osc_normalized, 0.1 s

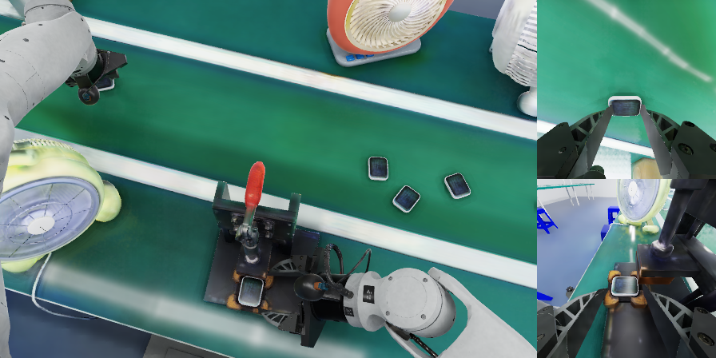R 226 45 55, -7 81 -58, 100 9 0, 60. L 560 499 15, 30 18 -94, -50 87 0, 45. Camera 113 7 823, 37 10 -92, 27 -96 0

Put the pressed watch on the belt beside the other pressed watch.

[-0.001, 0.028, -0.025, 0.000, 0.000, 0.000, -0.47, -0.053, -0.105, 0.029, 0.011, -0.012, 0.012, 0.15]
